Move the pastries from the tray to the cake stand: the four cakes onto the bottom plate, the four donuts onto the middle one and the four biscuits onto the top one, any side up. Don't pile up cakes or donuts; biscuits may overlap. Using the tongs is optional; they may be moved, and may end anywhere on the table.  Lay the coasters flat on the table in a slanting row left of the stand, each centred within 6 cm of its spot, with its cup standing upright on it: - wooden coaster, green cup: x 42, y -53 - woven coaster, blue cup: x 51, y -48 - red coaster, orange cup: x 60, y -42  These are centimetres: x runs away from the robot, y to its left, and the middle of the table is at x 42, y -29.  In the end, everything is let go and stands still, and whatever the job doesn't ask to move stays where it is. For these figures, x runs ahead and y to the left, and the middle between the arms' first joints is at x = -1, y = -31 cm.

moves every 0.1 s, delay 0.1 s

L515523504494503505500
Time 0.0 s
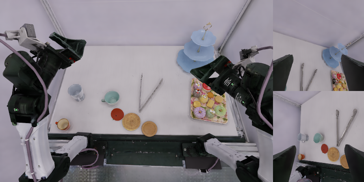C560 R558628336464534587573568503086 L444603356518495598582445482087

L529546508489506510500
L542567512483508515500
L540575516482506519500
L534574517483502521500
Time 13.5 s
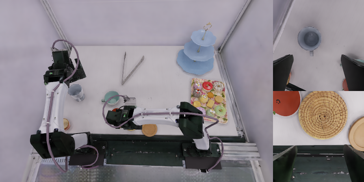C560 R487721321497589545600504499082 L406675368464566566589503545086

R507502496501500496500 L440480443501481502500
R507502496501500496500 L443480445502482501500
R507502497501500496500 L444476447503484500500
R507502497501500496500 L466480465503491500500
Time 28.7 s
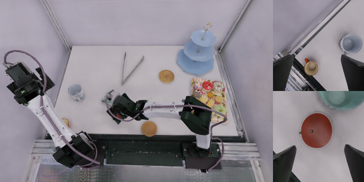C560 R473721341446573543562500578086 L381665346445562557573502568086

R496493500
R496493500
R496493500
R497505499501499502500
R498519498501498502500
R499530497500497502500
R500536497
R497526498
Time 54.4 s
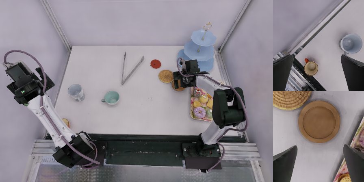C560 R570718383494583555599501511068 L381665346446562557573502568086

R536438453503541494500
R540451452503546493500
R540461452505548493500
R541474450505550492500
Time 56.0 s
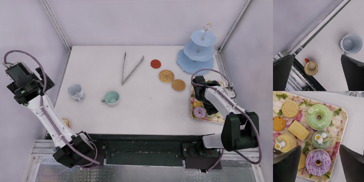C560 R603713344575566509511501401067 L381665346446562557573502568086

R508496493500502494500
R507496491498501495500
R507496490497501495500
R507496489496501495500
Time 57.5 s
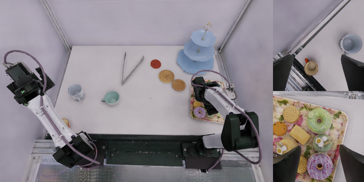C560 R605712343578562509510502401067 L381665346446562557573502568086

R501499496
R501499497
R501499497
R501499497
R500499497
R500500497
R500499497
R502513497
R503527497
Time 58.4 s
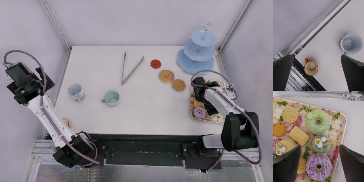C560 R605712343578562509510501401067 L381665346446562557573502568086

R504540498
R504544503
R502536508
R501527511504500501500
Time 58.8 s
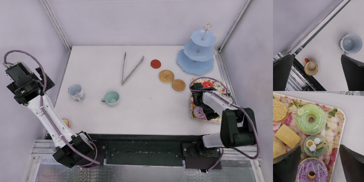C560 R606725340579562506509497400067 L381665346446562557573502568086

R500519512504499501500
R500517509503499501500
R499518506
R499518504
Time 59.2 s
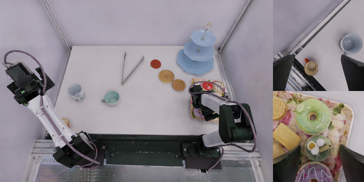C560 R606730342578562508509501400067 L381665346446562557573502568086

R499513504
R499508503
R499504504500499500463
R499503502499500500463
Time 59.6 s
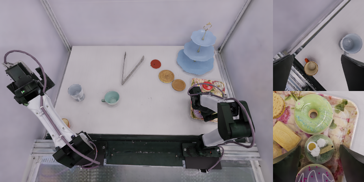C560 R606733342578562509509502400058 L381665346446562557573502568086

R499503501499500500473
R500503500499500500480
R500503500499500500481
R500503500498500500481
R499503500
R499503500
R499482500
R499462500
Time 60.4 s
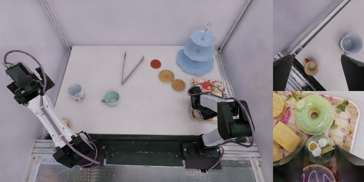C560 R606733342579561508509501400050 L381665346446562557573502568086

R500443500
R499431501
R496433502498497500490
R492438502495495499490
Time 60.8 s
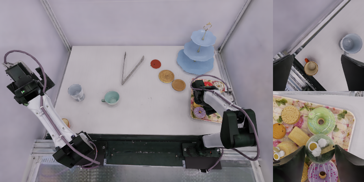C560 R606714346578561512509507401050 L381665346446562557573502568086

R479458521495487496490
R466474540496480493490
R458490555497475490490
R456497564499473489490
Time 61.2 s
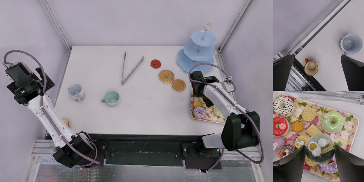C560 R598705354578558522525503403050 L381665346446562557573502568086

R456495571504473490490
R454492577508472490490
R452490581509471491490
R450490583509471491490
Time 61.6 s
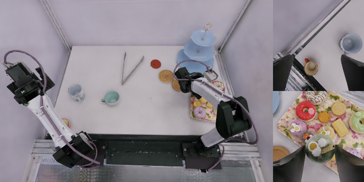C560 R586707371574551543551500414049 L381665346446562557573502568086

R449490586510470491490
R448488588510470491490
R459494586510474493490
R470499584510477495490
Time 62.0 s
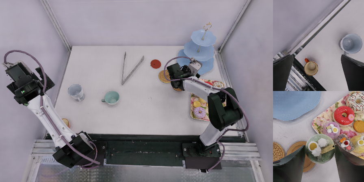C560 R575709391565542563571495429049 L381665346446562557573502568086

R487507576509483499490
R501512569508487501490
R511510564508491503490
R511507560508491504490
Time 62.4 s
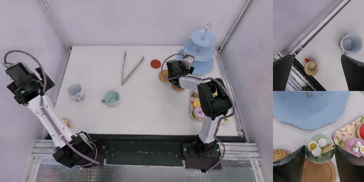C560 R578717407562539568576492436049 L381665346446562557573502568086

R507500555508491505490
R504496550508491505490
R499496543508492504490
R496500537507492504490
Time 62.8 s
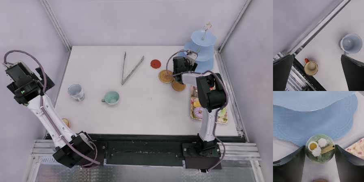C560 R584721417561539570577494437049 L381665346446562557573502568086

R492500528506493504490
R490497522506493504490
R488491520506494504490
R488489520507494504490
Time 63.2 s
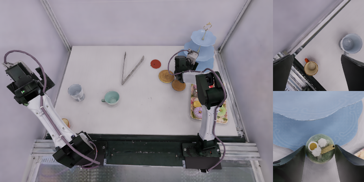C560 R586723419560539570577493437049 L381665346446562557573502568086

R489489519507494504490
R489490518506494504490
R489491518506494503490
R489491517506494503490
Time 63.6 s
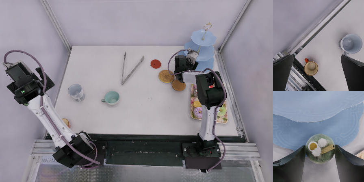C560 R586723420560539570578494437049 L381665346446562557573502568086

R489491517506494503490
R489491517506495504490
R489492516506495504490
R489492516506495504490
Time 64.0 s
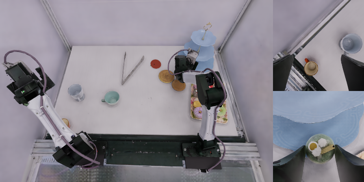C560 R586723420560538571578494437049 L381665346446562557573502568086

R489492516505495504490
R489492516505495503490
R489492516505495503490
R490492516505495503490
R489492516506495504490
R489492516506495504490
R489492516506495504490
R490492516505495504490
R490492516505495504490
R490492515505495503490
R492494513505496503490
R492495512504496502490
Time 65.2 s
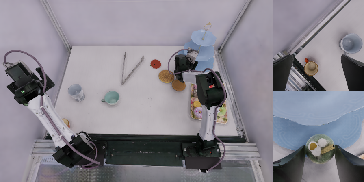C560 R585722421558538572579496438049 L381665346446562557573502568086

R492495512504496502490
R493496511504496502490
R493496511503496502490
R493496511503496502490
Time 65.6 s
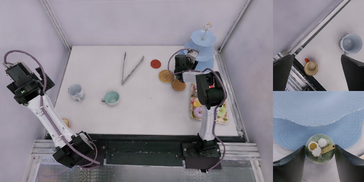C560 R585721421558537572579496438049 L381665346446562557573502568086

R493497510503496502490
R493497510503496502490
R494498515503496502490
R495500519503497502490
R495504520503497502520
R494507519503496502520
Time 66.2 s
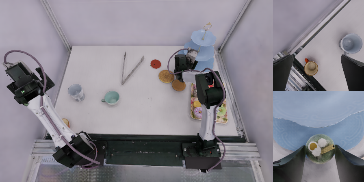C560 R584723423558537572579496439050 L381665346446562557573502568086

R494504514503496502518
R494500512503496502500
R494495512504496502500
R494494512504497502500
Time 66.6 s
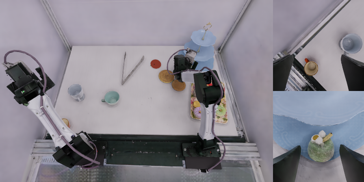C560 R584725424558538572579496439068 L381665346446562557573502568086

R494494512504497502500
R494495511504497502500
R488492502503497502500
R481490492503497502500
R472482479503497502500
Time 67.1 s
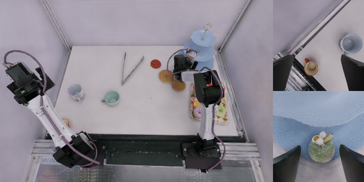C560 R584725424557538573579496439068 L381665346446562557573502568086

R465473466503497502500
R465460453505492502512
R472454445505488503512
R493464434503478503509
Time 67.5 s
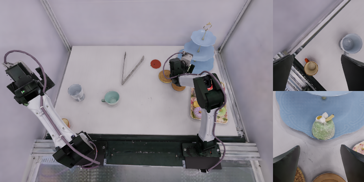C560 R574720410552539576584495445079 L381665346446562557573502568086

R505473434502468503500
R508482434501459503500
R506482439502453503500
R500480443503449503500
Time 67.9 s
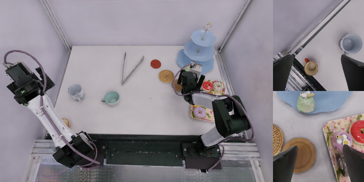C560 R583715384531542585595497468080 L381665346446562557573502568086

R494481441503445502500
R490487436500443501500
R486496428496440500500
R482505421493437500500
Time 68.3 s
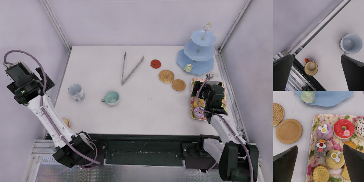C560 R593705367500537593600497501080 L381665346446562557573502568086

R481508412492434502500
R476512426495441505500
R470509442502449508500
R463502461508459511500
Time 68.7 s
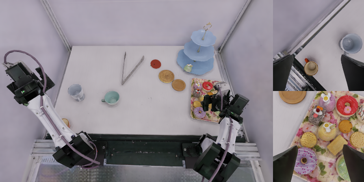C560 R599713349472554580594497535080 L381665346446562557573502568086

R464495476512470511500
R470486491514480508500
R477479501514487505500
R484480505512491504500
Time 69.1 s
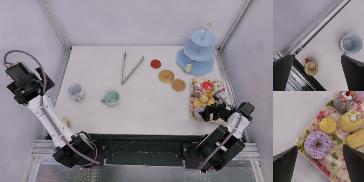C560 R593717342453551572584502553080 L381665346446562557573502568086

R488482505510494505500
R489483506508495506500
R490483506508496506500
R490483506508496506500
